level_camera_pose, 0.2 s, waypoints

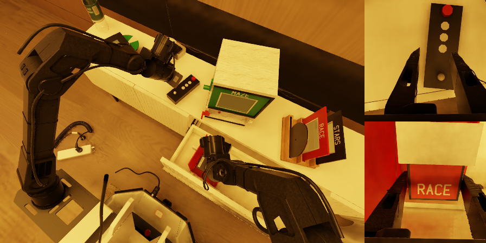R 114 663 85, 11 98 19, 87 0 -49, 56. L -22 543 415, 40 80 45, 74 0 -67, 32. Camera 919, 0 92 38, 100 0 0
R528666271511598519587500451056 L494636354540580545574500433032

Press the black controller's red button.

R528666271511598519587499451014 L490635350539581543574500433070
